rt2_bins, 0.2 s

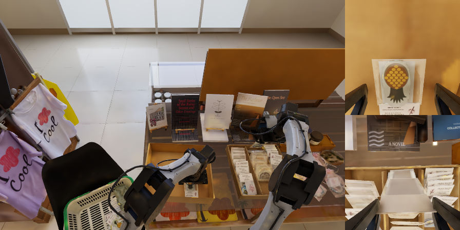R 429 -417 152, 32 0 -95, -2 -100 0, 60. L 291 -64 30, 9 -2 -100, -3 -100 2, 81. Camera -51 53 876, 67 -4 -74, -4 -100 2

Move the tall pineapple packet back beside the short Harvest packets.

0 128 128 128 128 128 128 117 128 128 128 128 127 128 41
